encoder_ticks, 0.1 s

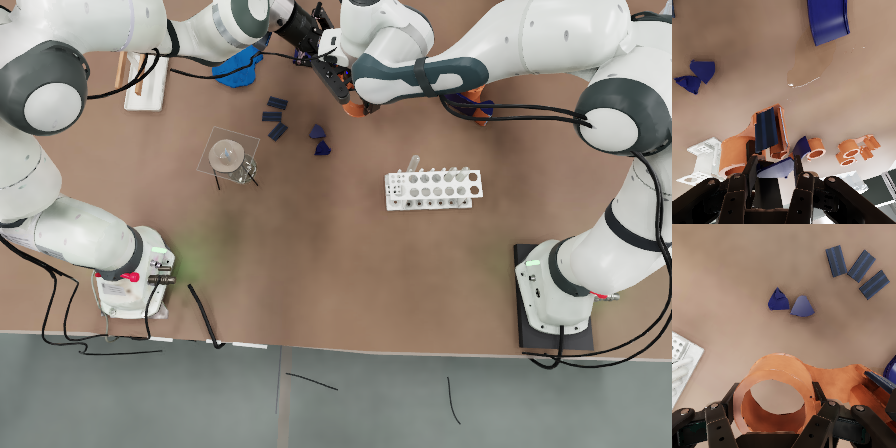R joints 33 25 21 -106 -10 129 -68, 391 -24 151, -1 0 -100, 81 59 -1, 77. L joints -18 17 -24 -118 -50 148 -68, 465 40 219, -3 -62 -78, 94 -28 19, 42. Camera -185 8 1154, 25 1 -97, 3 -100 -1
2428,2335,2288,846,1929,3514,1279,77,1846,2239,1778,702,1483,3727,1270,42

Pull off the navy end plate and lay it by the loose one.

2428,2335,2287,846,1929,3514,1279,39,1849,2213,1780,679,1481,3723,1259,2
